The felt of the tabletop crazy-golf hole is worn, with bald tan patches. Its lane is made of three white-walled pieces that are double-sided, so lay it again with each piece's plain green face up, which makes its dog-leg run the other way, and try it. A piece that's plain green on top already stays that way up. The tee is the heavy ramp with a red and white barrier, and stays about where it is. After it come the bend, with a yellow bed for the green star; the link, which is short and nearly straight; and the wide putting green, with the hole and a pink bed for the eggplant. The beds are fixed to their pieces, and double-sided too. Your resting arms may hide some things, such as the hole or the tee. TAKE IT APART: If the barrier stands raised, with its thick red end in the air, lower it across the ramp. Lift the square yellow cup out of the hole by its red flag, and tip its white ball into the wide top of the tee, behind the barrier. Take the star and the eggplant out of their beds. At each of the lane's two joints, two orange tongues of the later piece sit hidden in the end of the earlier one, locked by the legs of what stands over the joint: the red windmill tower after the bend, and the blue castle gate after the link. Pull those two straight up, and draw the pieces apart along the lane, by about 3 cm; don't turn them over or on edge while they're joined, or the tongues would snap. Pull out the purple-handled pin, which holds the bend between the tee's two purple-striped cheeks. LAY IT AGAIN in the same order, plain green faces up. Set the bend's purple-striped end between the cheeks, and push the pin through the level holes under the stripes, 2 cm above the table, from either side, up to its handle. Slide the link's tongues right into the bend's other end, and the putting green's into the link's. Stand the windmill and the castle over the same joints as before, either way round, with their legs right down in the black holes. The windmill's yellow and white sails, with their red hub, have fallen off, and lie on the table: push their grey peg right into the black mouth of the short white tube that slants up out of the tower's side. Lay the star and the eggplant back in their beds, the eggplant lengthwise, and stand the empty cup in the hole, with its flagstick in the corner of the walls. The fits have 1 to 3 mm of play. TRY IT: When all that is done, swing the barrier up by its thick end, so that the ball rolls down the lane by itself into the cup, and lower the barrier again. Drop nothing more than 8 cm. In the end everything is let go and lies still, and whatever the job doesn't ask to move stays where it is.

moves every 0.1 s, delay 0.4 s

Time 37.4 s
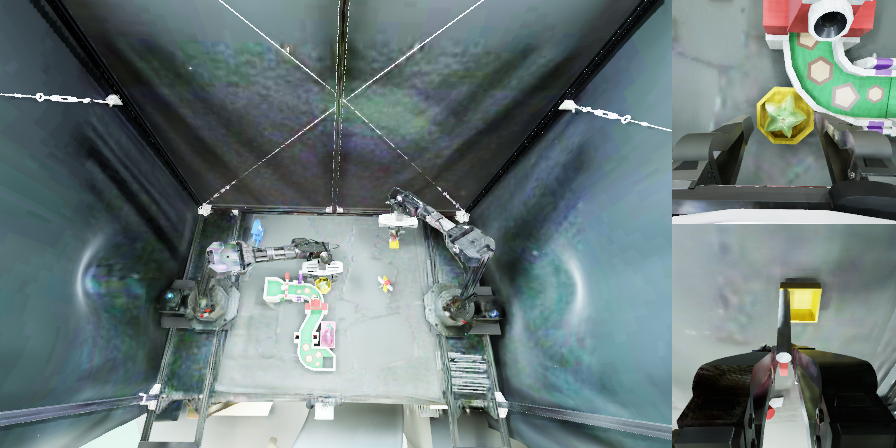C564 R567791373498595468400499503006 L494796329503597476400502497059

L494510497499500503500
L494510497499500503500
L494510497499500503500
L494509498499500503500
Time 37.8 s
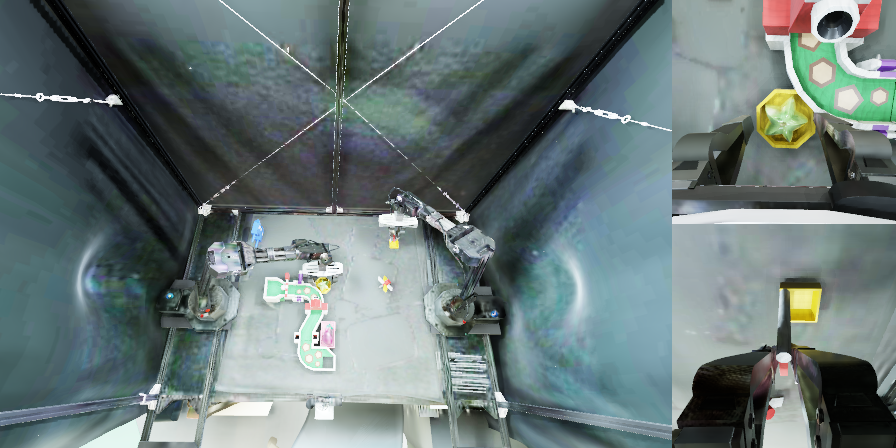C564 R567791373498595468400499503006 L494797329503597476400502497059

L494509497499500503500
L494509498499500503500
L494509498499500503500
L495509498499500503500
L494509498499500503500
L495509498499500503500
L495509498499500503500
L495509498499500503500
L494510498499500503500
L495509498
L495507498
L496507498
L495507498
L496507498
L496506498
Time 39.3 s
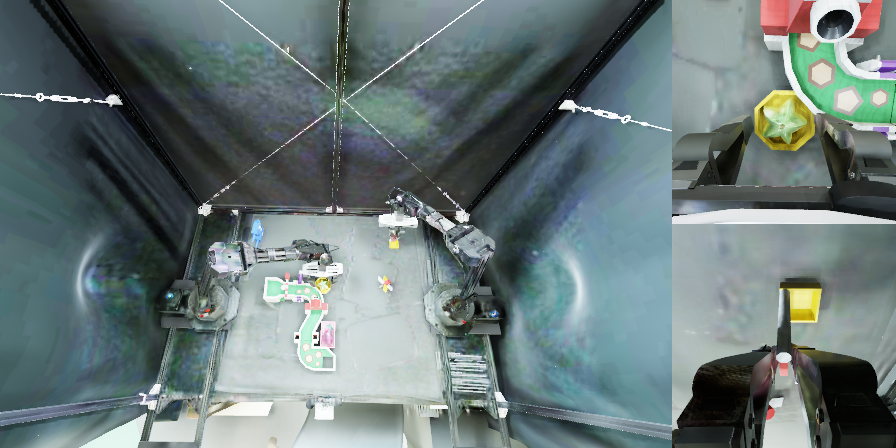C564 R567791373498595468400499503006 L494798328502597476400502497059

L496507498
L496506498
L496506497
L496505498
L497504498
L497503499
L498502499
R499499500500500501540 L499501499500500501460
R499499499500499500540 L499499500500500500460
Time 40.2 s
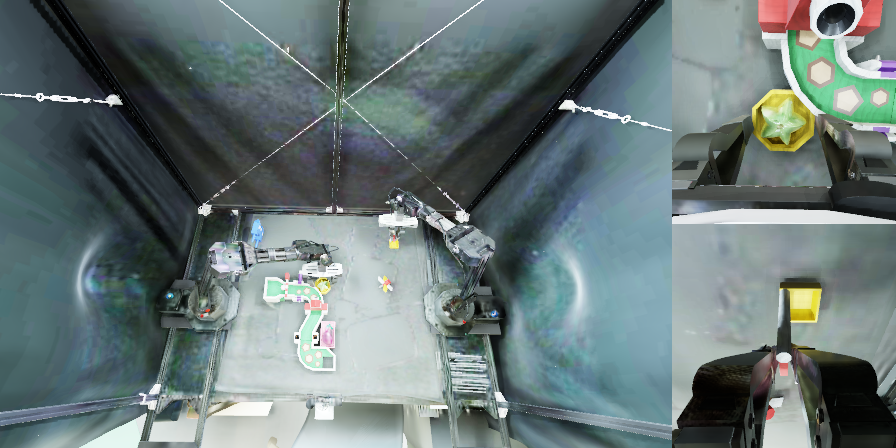C564 R567791373498595468400499503006 L493799328501597476400501497059

R499499500500500500531 L499499500500500500460
R500499500500500500511 L499499502500500500460
R501490504 L500498502500500500460
R501481508 L500498501500500500460
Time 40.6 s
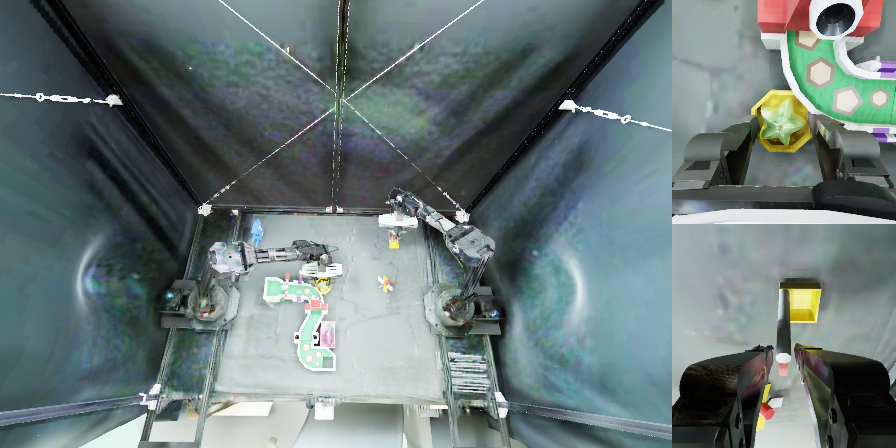C564 R567791373498595468400499503024 L493799328501597476400500497044

R499468511501499501500 L500491502
R498458513502497502500 L501483502
R491469499503488503500 L495476507
R485483485504480504500 L491469511
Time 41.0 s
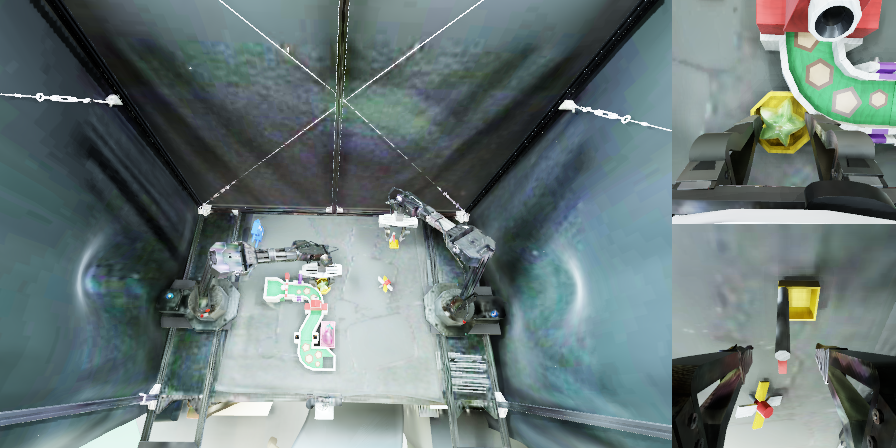C564 R567790373499594467400500503045 L493799328501597476400500497041

R479494476503475504500 L475469522501500498490
R477499471503473504500 L462474531
R480501471502474504500 L453481538502500498490
R481501472502475505500 L449487539
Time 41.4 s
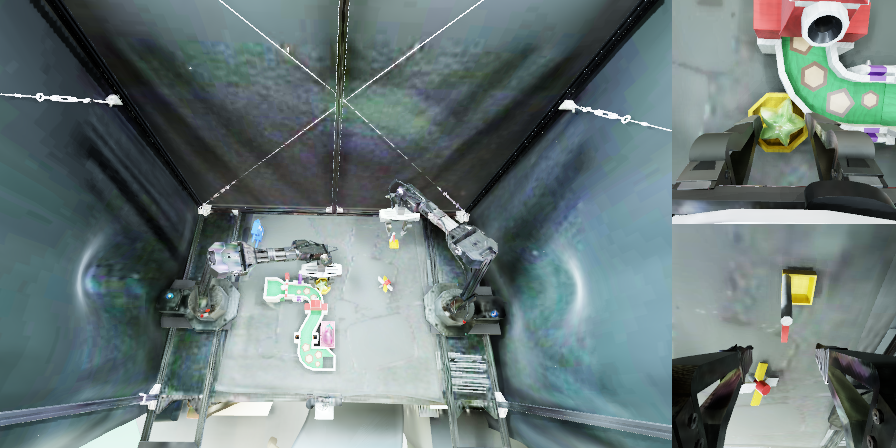C564 R566780373501595468400499494045 L491796327499597475400498498041

R482501473502475505500 L447492538502501499490
R481501473502475504500 L447495537
R481501472502475504500 L447501536
R481502472502475504500 L447505536501500499490
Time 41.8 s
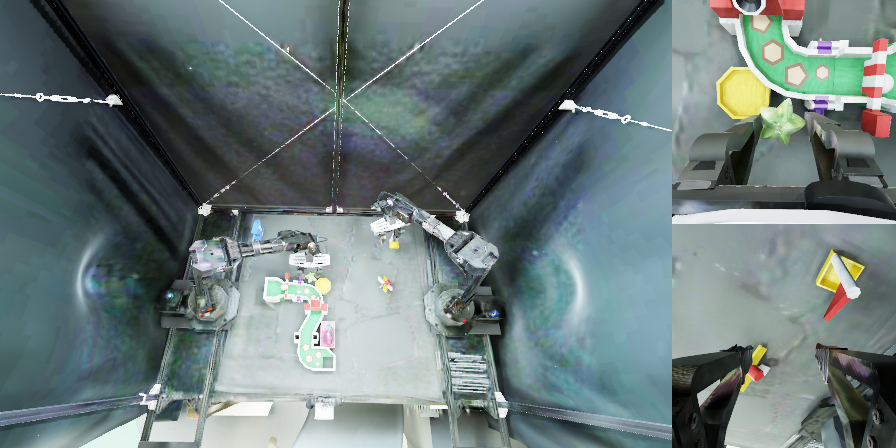C564 R558780364506596472407495463045 L479789336499597475400499499041

R481502472502474504500 L451515532
R481502472501474504500 L455523528500500499490
R481501472501474504500 L471528519
R481501472501475504500 L483530511
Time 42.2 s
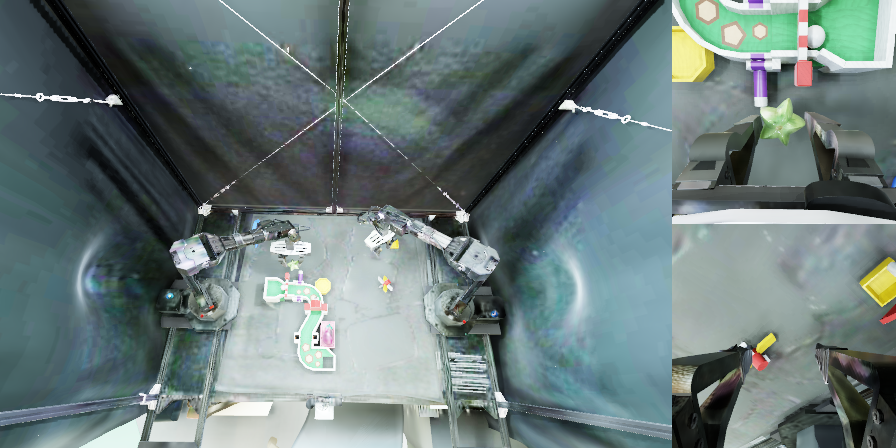C564 R552781354509597477423492436045 L461789348499597476400499501041

R480501473501475504500 L492522505
R479501473502475503500 L496512502
R479501473501475504500 L497504502
R478501473501474504500 L497503502
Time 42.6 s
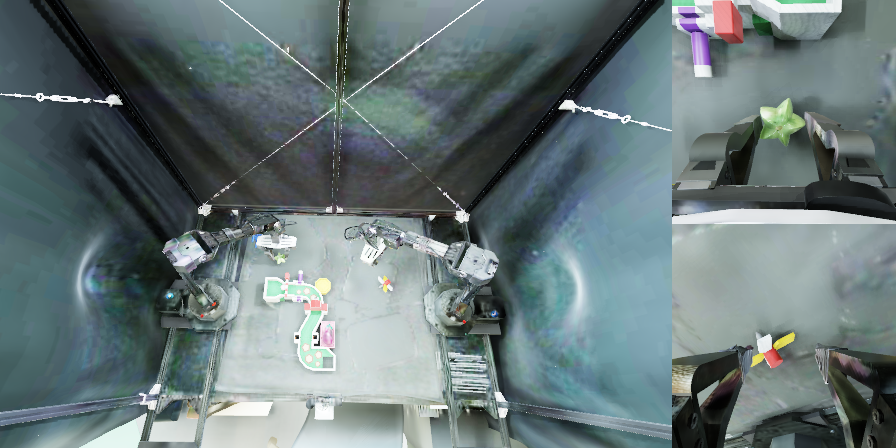C564 R545782344512598482448490415045 L448797356500597476400501501041

R477502474501474504500 L497502502
R476503474501475503500 L497502502
R477504472501475502500 L497502502
R476503473501474503500 L497502502
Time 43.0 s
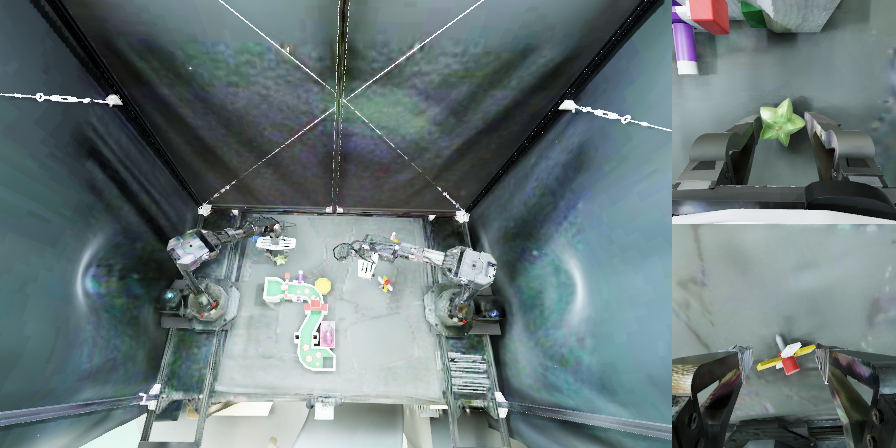C564 R539782334513598487477490403045 L447800356500597476400501502041

R477504472500474503500 L497502502
R477503472500475503500 L498502502
R477503472500475502500 L498502502
R476503472501474502500
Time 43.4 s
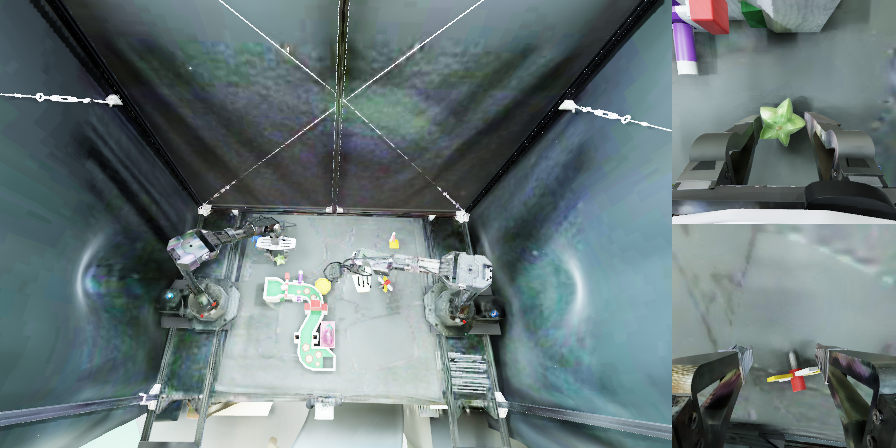C564 R532782324513599493509492401045 L447800356500597476400501502041

R477504471501474502500
R478503472500475502500
R478502471500475502500
R478502471500475502500
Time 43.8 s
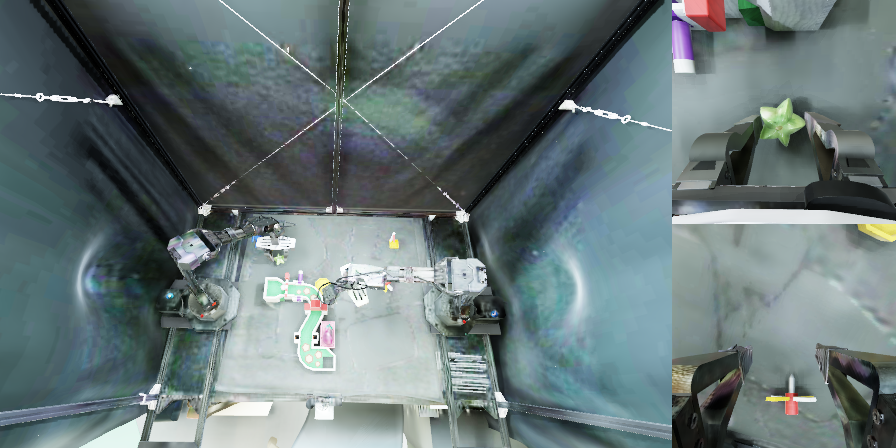C564 R525783315512599498540493408045 L446801356500597476400501502041

R478501471501474502500
R478501471501474501500
R477501471501474502500
R478502471500475502500
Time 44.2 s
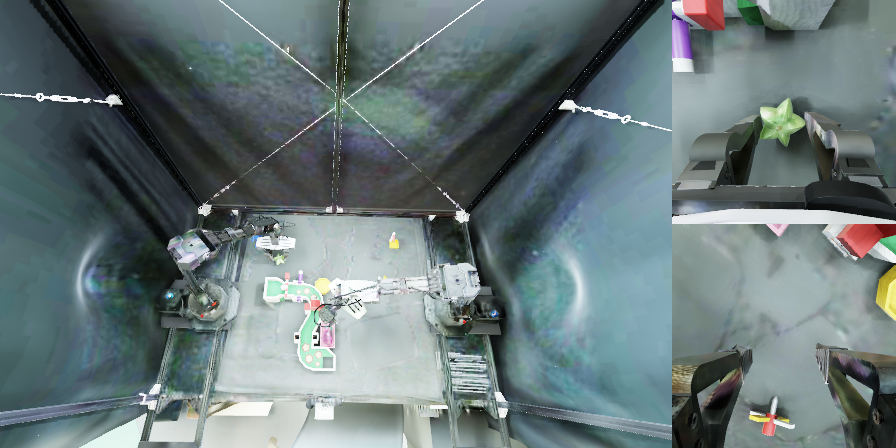C564 R518784305510600502566495425045 L446801356500597476400500502041

R478502471500475502500
R478502470501475501500
R478503470501475501500
R478504469501475501500
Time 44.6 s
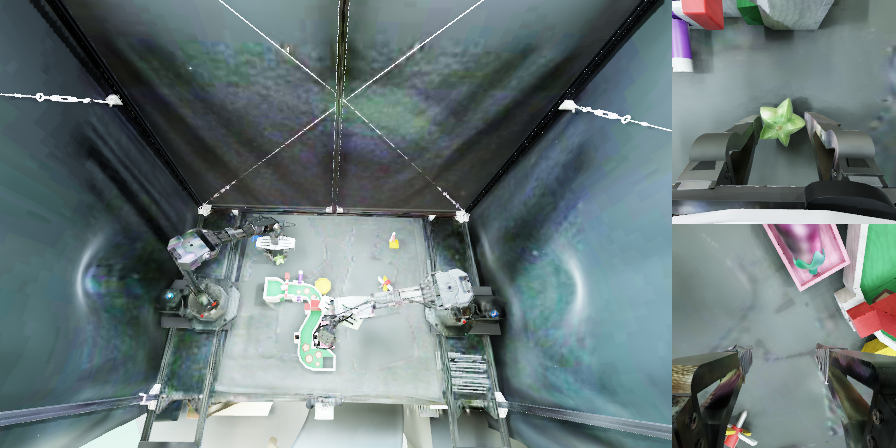C564 R511784295507600506587497450045 L446801356500597476400500502041

R480512475500478502500
R483519480500482502500
R488515488500490502500
R492507494500496502500
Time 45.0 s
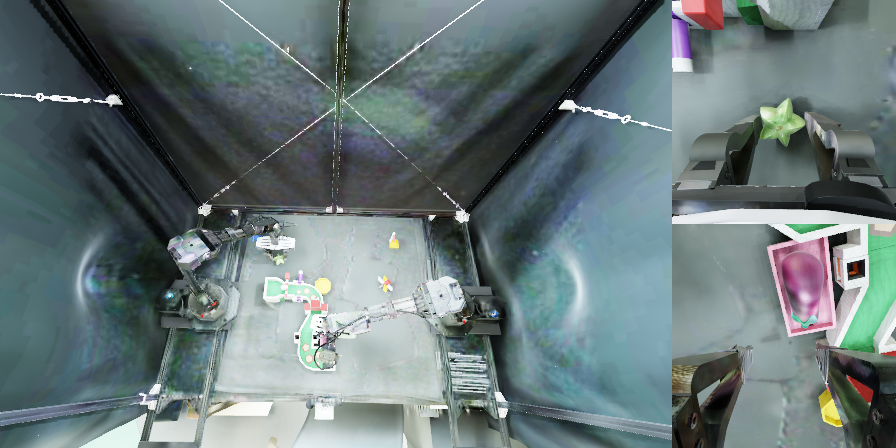C564 R504785285503600509598499480045 L446801356500597476400500502041

R495500498
R496500498
R496500499
R497500499
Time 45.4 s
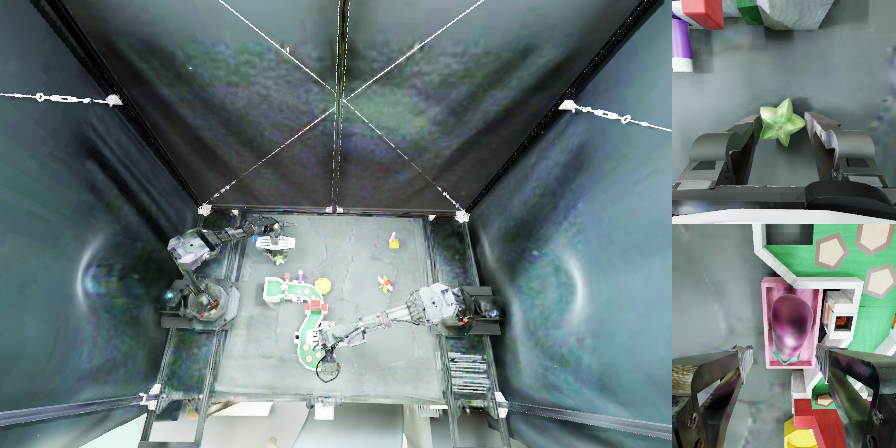C564 R500790279500599510600500498045 L446801356500597476400500502041

R497500498
R497500498
R497500498
R497500498
R498500499
R497499499
R498500499
R498500499
hold
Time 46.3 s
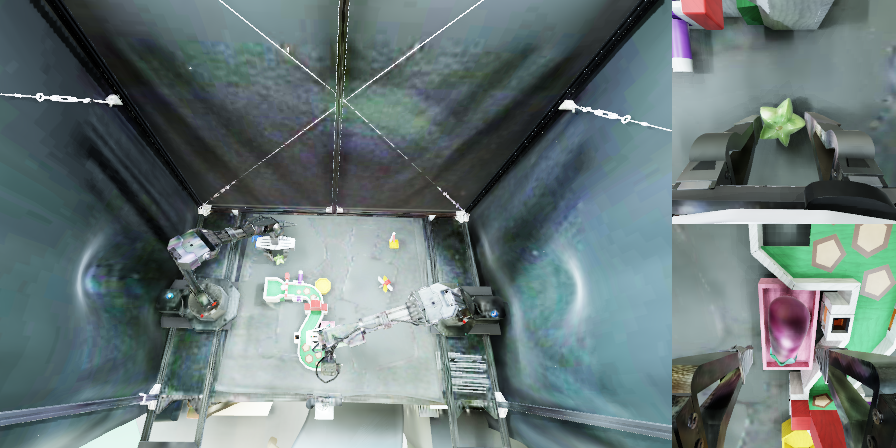C564 R499790279500599510600501499045 L446801356500597476400500502041

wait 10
L500503500
L500506500
L500508499
L500510499
L499510499
L499510499
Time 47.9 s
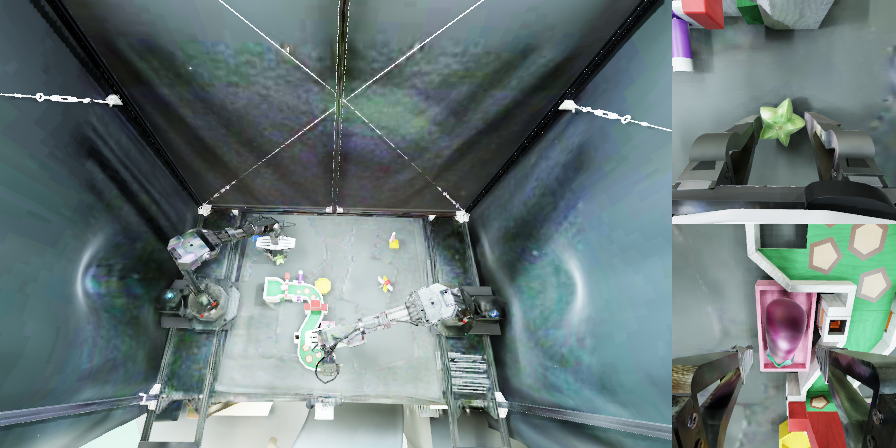C564 R499790279499600510600501499045 L446801357500597476400501502041

L499507499
L498504499
L499503499
L500500500
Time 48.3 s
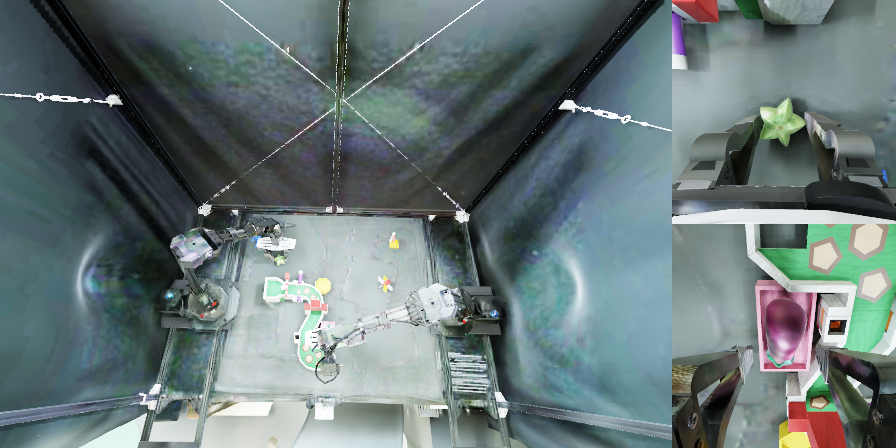C564 R499790279499600510600501499045 L446804357500597476400501502041

L500500500
hold
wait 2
R501502501500500499505
R501504502499501499505
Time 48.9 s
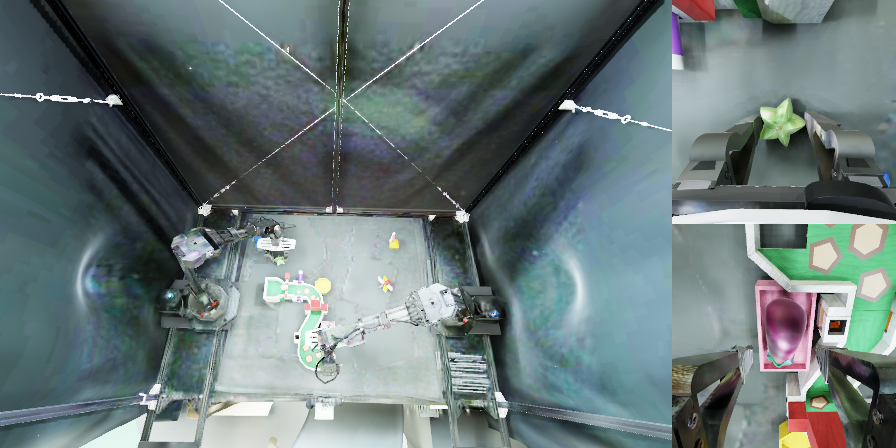C564 R499790279499600510600501499045 L446805357500597476400501502041

R502507504
R502508505500502498500
R503510507500502497500
R504510507500502497500
R503509506
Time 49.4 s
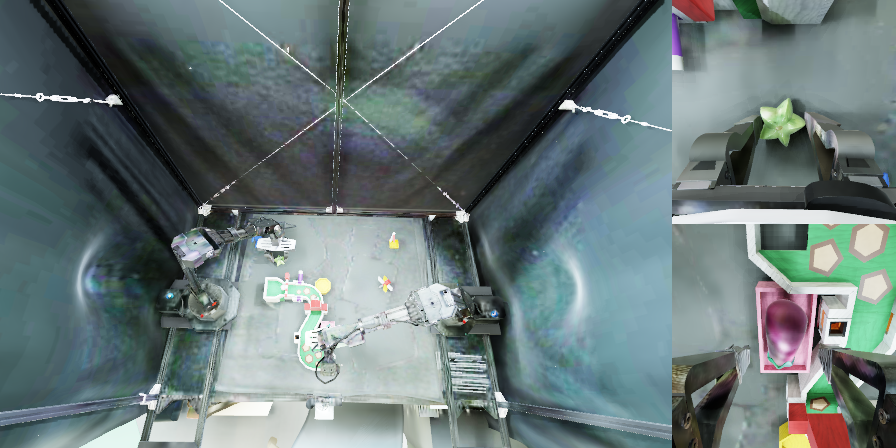C564 R499791278499600509600501499049 L446805357500597476400500502041

R503510505
R503512504
R503513504
R503511505
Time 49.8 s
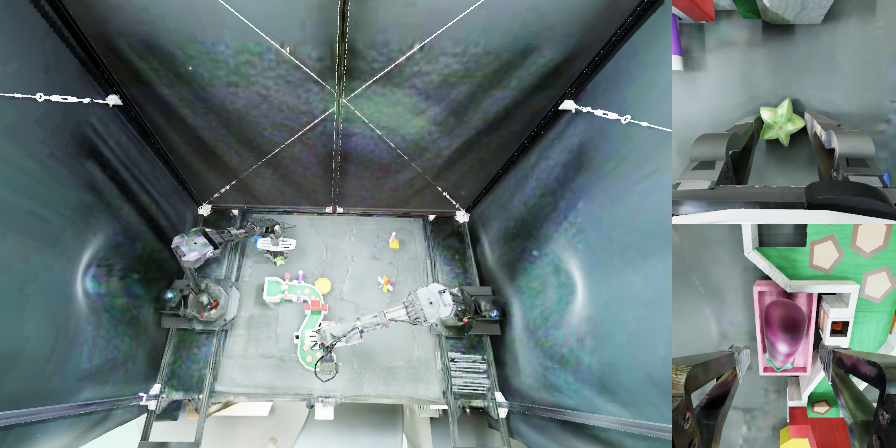C564 R498792279500600508600500498049 L446805357500597476400500502041

R504512504
R504512504
R503513503
R503513502501500499500
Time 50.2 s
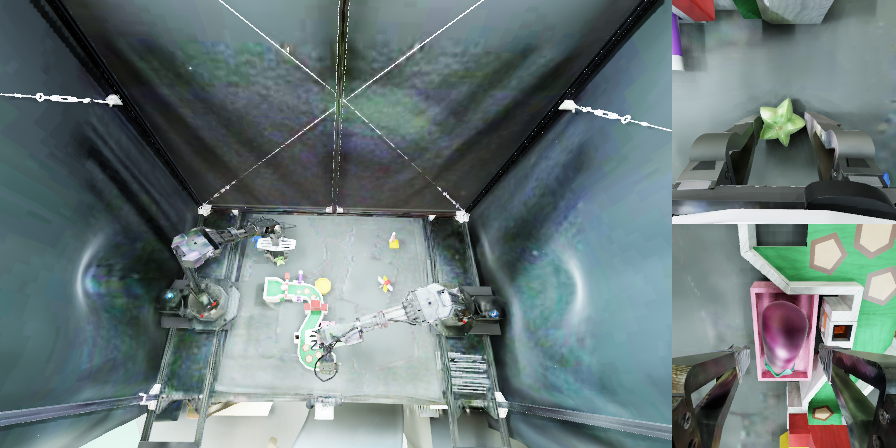C564 R498795279500600508600500498049 L446805357500597476400500502041

R503511503
R504508503
R504505503
R504505503
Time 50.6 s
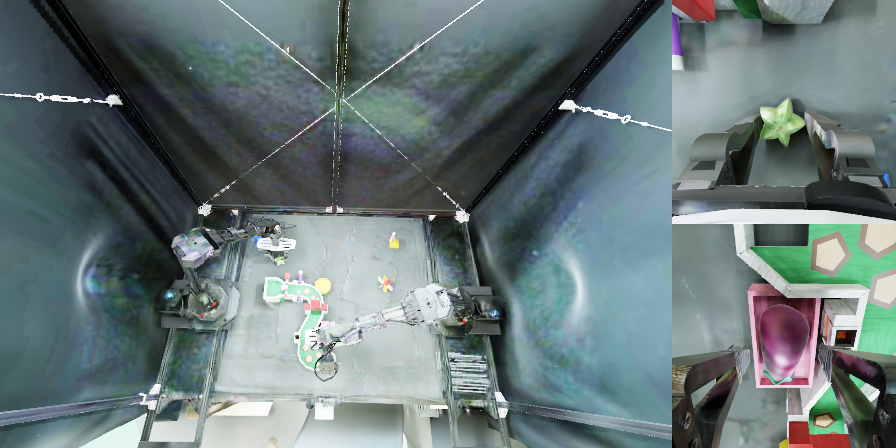C564 R498798279500600508600500498049 L446805357500597476400500502041

R503504502
R504504502
R504504503
R504504502
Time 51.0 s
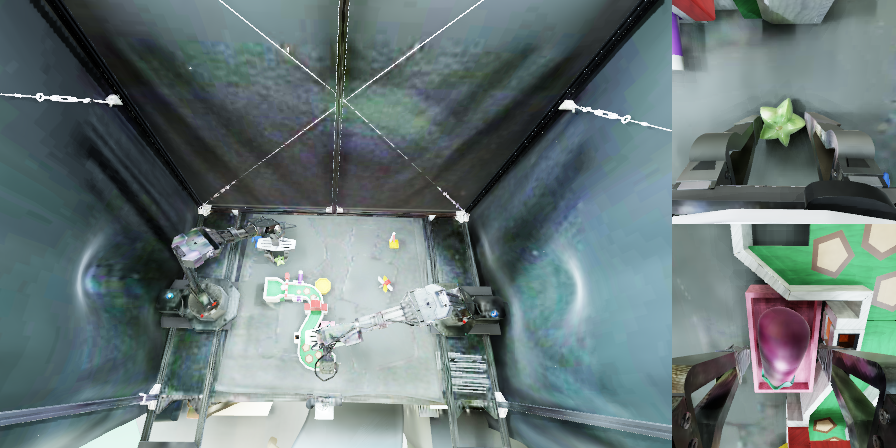C564 R498799280500600509600500498049 L446805357500597476400500502041

R504503502
R503503502
R504504502
R504504503
R504504502
R504504502
R504503502
R504504501
R504504503
R504503502
R504503502
R504503502
R503503502
R503504502
R503503502
R503503503
R503503502
R503502502
R503502502
R502501501500500499460 L500500500500500500514
R501499501500500499460 L500501500500500500514
R501499501500500500464 L501500500500500500513
R501499501500500500468 L500499500
R501499501500500500468
R500499501500500500468
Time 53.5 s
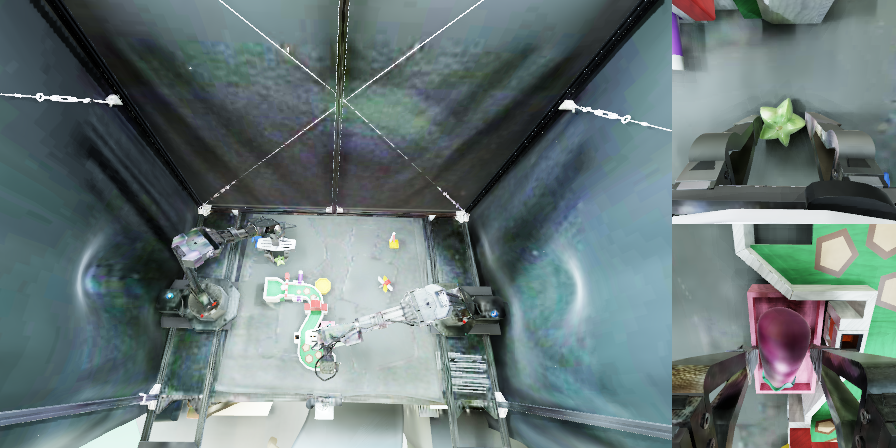C564 R499799280500600509600500498034 L446805357500597476400500502046

R500491500
R499484500
R501475504 L500491503
R501467508 L500483506501499500500
R508469520 L500474508
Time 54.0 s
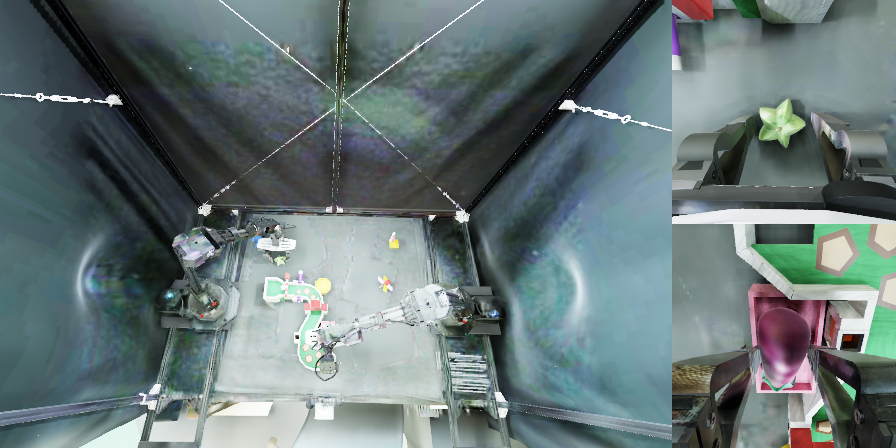C564 R499799280501600509600499498032 L446805357500597475400500502054

R514475530499501502490 L500469509
R518484534 L500470509
R520489535 L504466501502502499500
R521491534 L507462494502505499500
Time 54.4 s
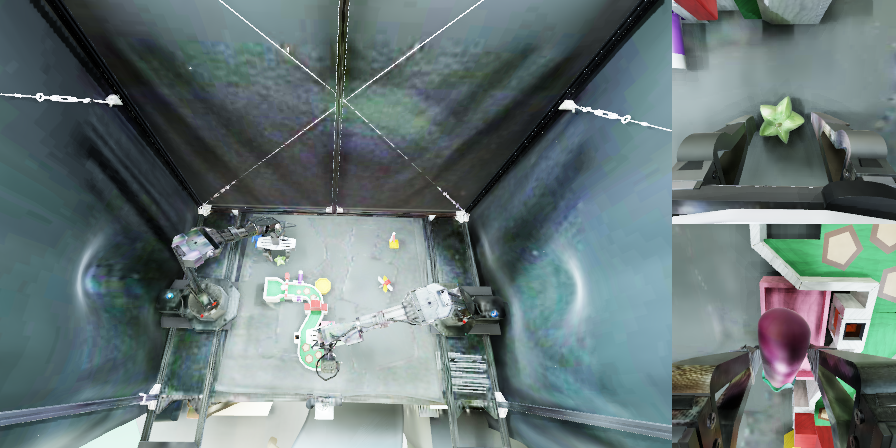C564 R500794281503600510600497499032 L446803357499597475400500502054

R523492534 L510458489502507498500
R515493524 L509470490502506499500
R516495525 L511474484501508499500
R520497528 L514473478501511499500
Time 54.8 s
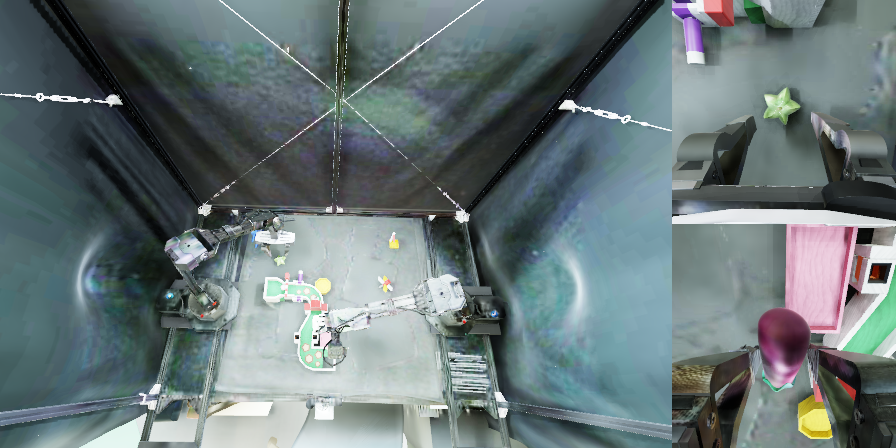C564 R506790292502600509600498499032 L446793359499597475400500503054

R523496534 L517470472502514499500
R524497538 L519474468502515499500
R524497538 L519479468502516498500
R524498536 L518483469502516498500
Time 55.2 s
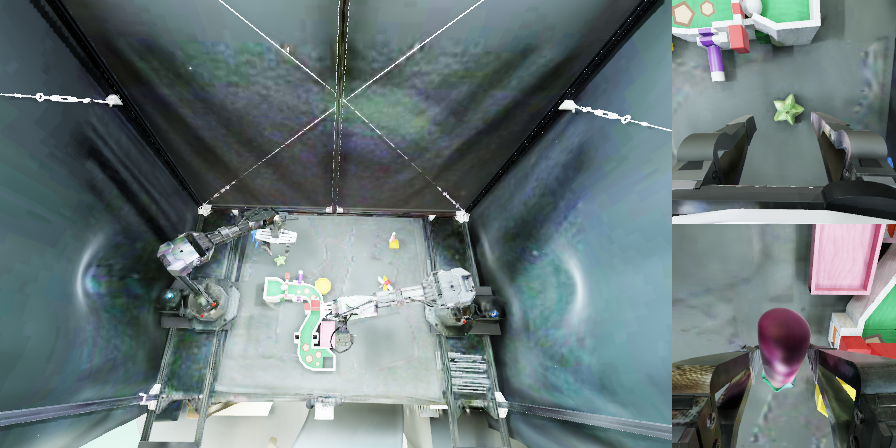C564 R512789301502600509600498499032 L449783355498597475401500511054

R525500536500502500490 L518486469502516499500
R525501536 L519488468501517499500
R524502535 L518490468501516499500
R525505535 L518493468501516499500
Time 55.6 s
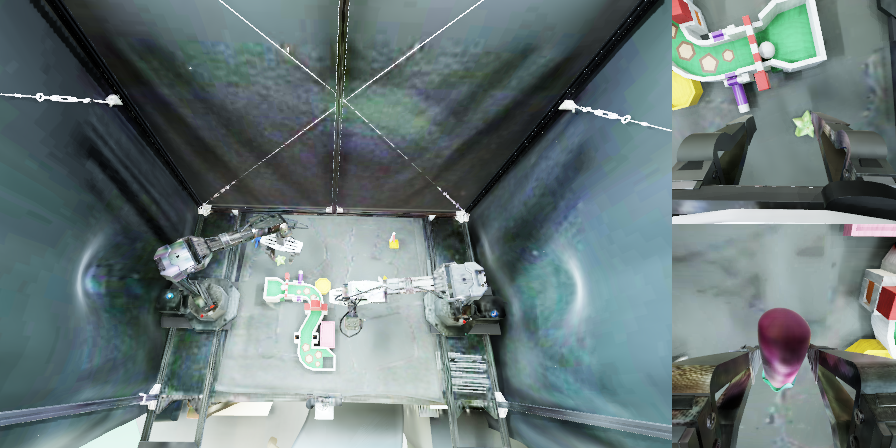C564 R520788313501600508600499499032 L455776345494597477404501528054

R526507535 L519496467501516499500
R525508534 L518496467501516500500
R524514533 L519497466501517500500
R524520531 L520498465501518500500
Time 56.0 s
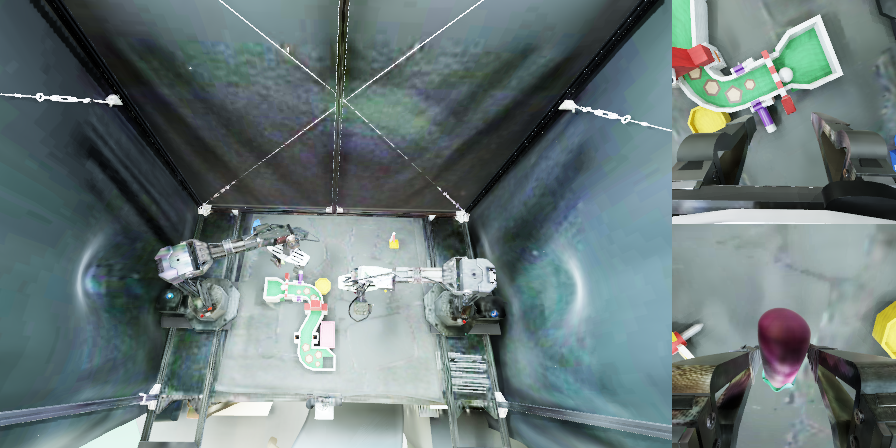C564 R528788325501600508600499498032 L461772334491597479411502545054

R521520526 L518498468501516499500
R515522516 L518499467501516499500
R511526509 L520499465501517499500
R508526504 L517499468501516499500
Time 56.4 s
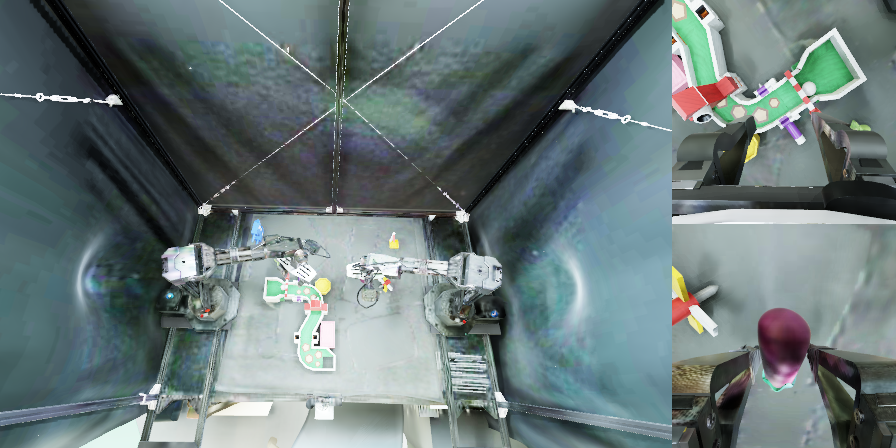C564 R535792337501600508600500498032 L467771323487597481421501561054

R507518501499500497490 L517500466501516499500
R507511501499500497490 L519500465501517499500
R507508500 L518500467501515499500
R507507500 L518501465501516499500
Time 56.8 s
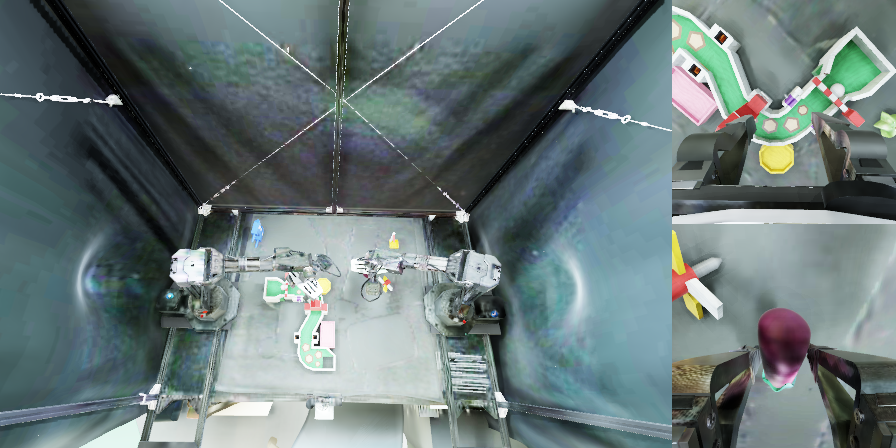C564 R539798342499600509600501497032 L474771312485598485434502575054

R506507500 L519501465501517499500
R506506500 L517501468501516499500
R506506500 L518503466501516499500
R506506500 L518505464501516499500
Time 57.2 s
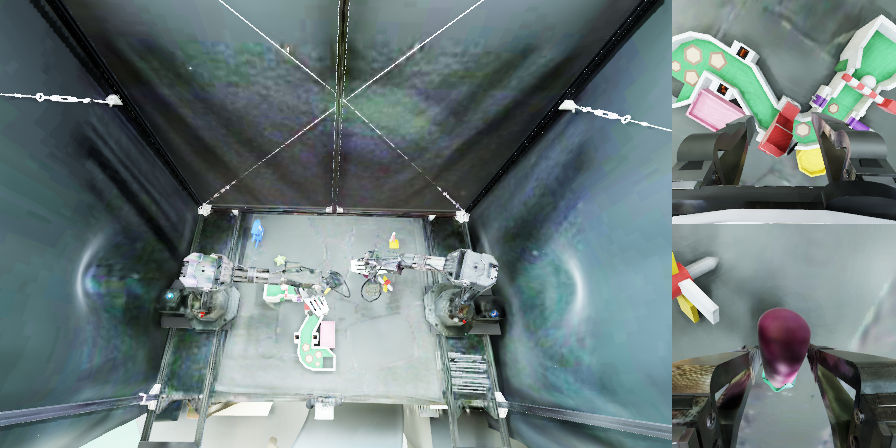C564 R539800343500600509600501498032 L480772302483598488449501586054

R506506500 L517504466501515499500
R505506500 L516508465501516499500
R505505500 L518510465501516498500
R504503501 L518512466501516498500
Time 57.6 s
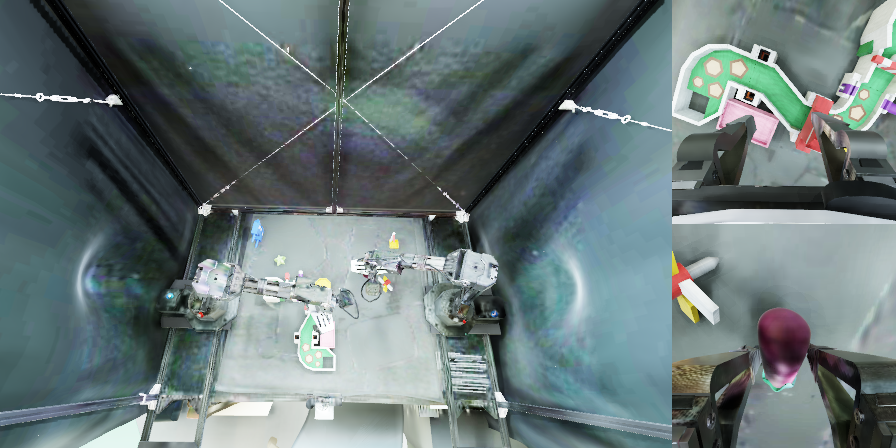C564 R539800343500600509600501498032 L486774291481598492465501594054

R503502500 L515517468501514498500
R503502500 L512520473501511499500
R503502500 L510519477500509498500
R502502501 L509515481500508498500
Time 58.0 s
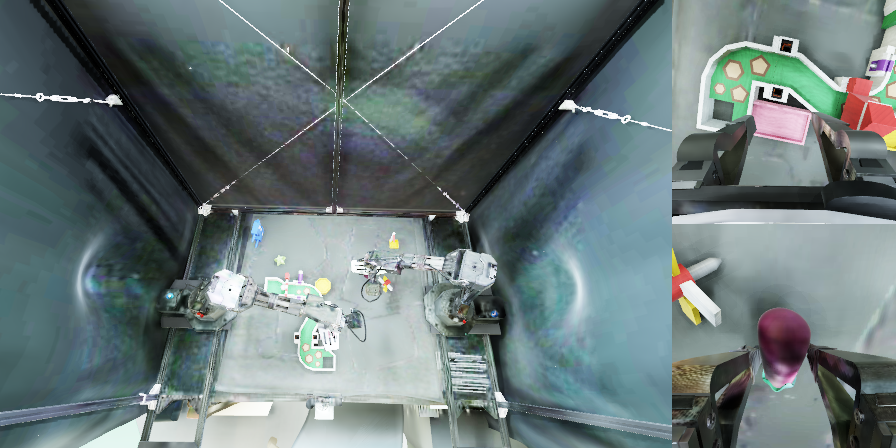C564 R539801342501600508600500498032 L492778280480598497483500599054

R502502500 L506507486500505498500
R503502500 L503506490500503498500
R502502500 L501506493500503498500
R503502500 L500507493500503498500
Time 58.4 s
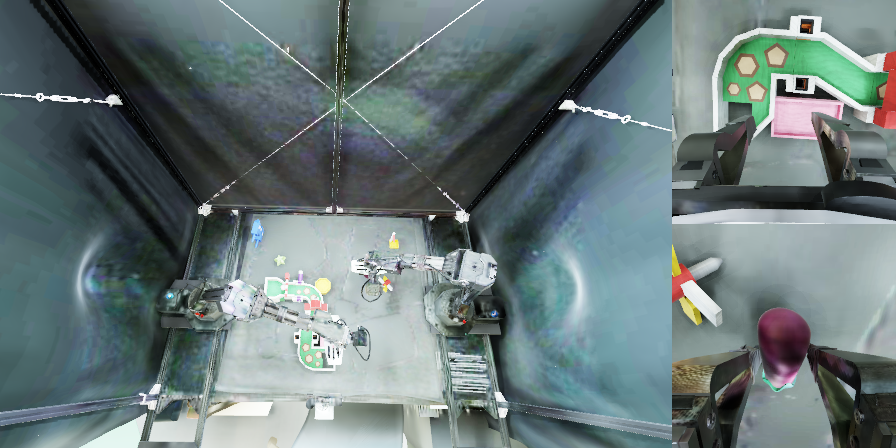C564 R540801343501600508600499498032 L496786272479598500496499600054

R502502501 L497507493
R502502500 L496507495
R502501500 L496507495
R503502500 L496507495
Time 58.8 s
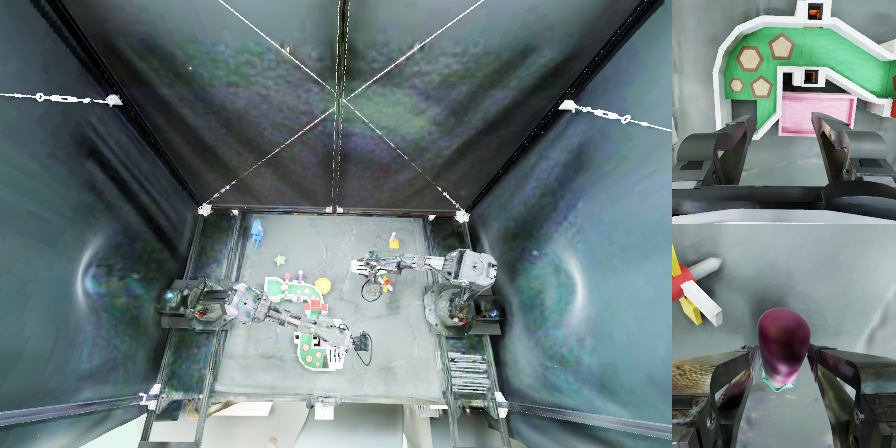C564 R540801343501600508600499498032 L498790270480598500499500600054

R502501501 L496507495
R502502501 L496503495
R502502500 L497500495
R502502500 L497498496
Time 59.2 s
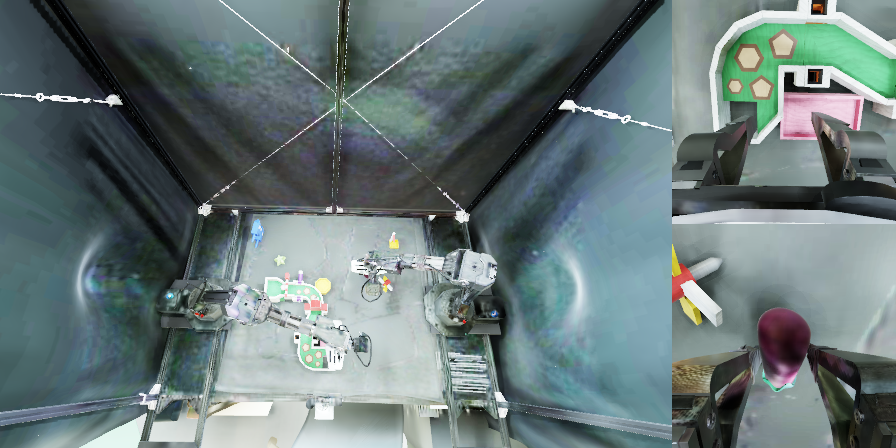C564 R540801343501600508600499498032 L498793270481598500499500600054

R503502500 L497498496
R503502500 L497498496
R503502501 L497498496
R503502500 L497498495
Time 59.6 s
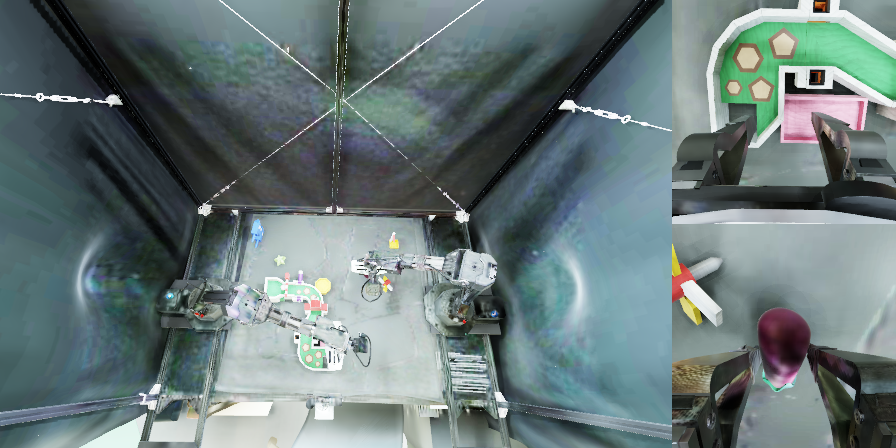C564 R540801343501600508600499498032 L498794270481598500499500600054

R502501500 L498498496
R502502500 L499497497
R503502501 L500497499
R502502500 L500498499
R502501500 L500497499
R502502500 L500497499
R502502500 L500497499
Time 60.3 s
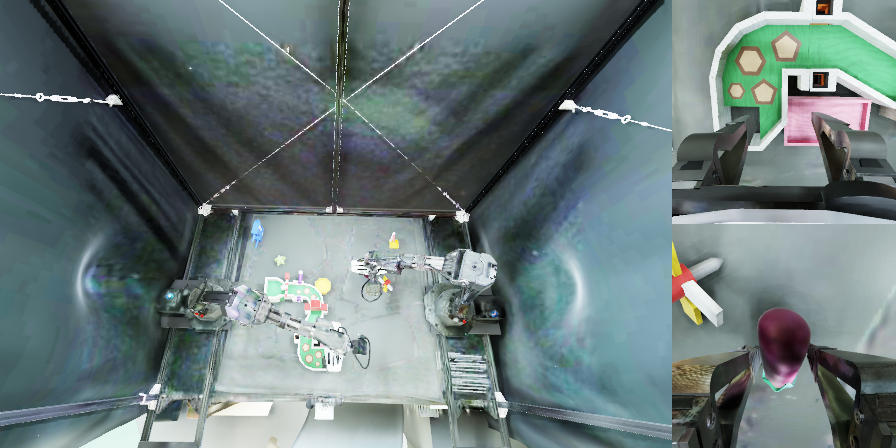C564 R540801342501600508600499498032 L497795269480598501500499600054

R502502500 L500497499
R502502500 L500498499
R502501500 L500497499
R502501500 L500497499
R501502500 L500497499
R502502500 L500497499
R502501500 L500497500
R502501500 L501497500
R502501500 L500496500
R502502500 L501496501
R502502500 L501496500
R501504500 L501496500
R502507501 L500496500
R501510500 L500496500
R501510500 L501496500
R501510500 L501496500
R501510500 L501496500
R502509500 L501497500
R502506500 L501497500
R500500500 L501497500
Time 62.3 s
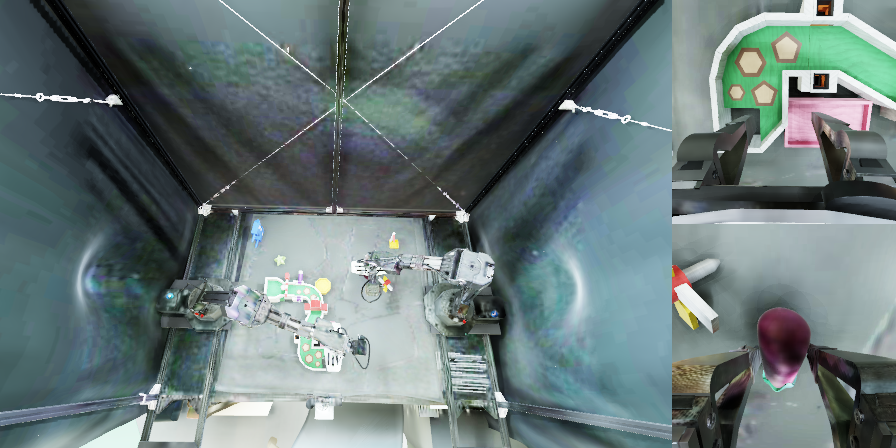C564 R540804343501600508600499498032 L497795269480598501501499600054

R500500500500500500490 L501496500
L501497500
L501497500
L500500500500500500478
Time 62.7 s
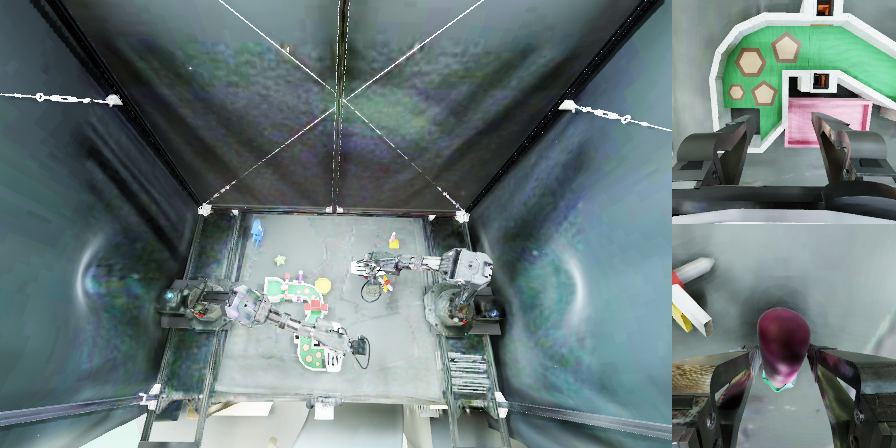C564 R540805343501600509600500498032 L497795269480598501501499600054

L500503500499500500478
L499506501499500501487
L498509502
L498509503
L498510502
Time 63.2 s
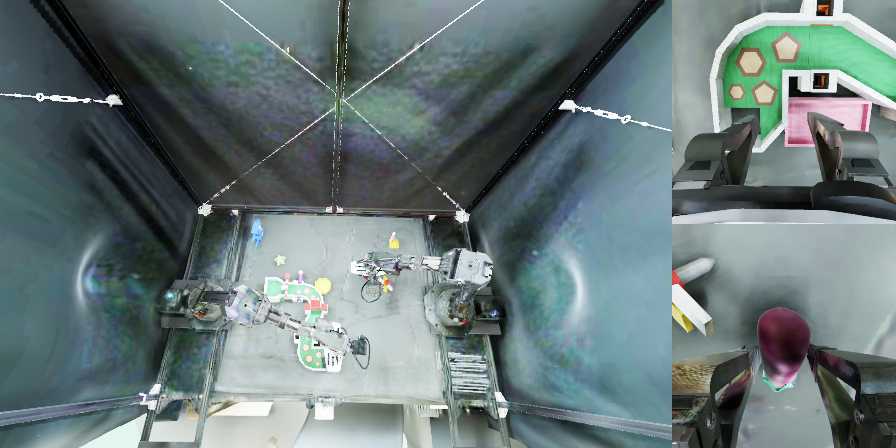C564 R540805343501600509600499498032 L497795269480598501501499600040

L497512502
L497513502
L497513502
L497513502500499502500
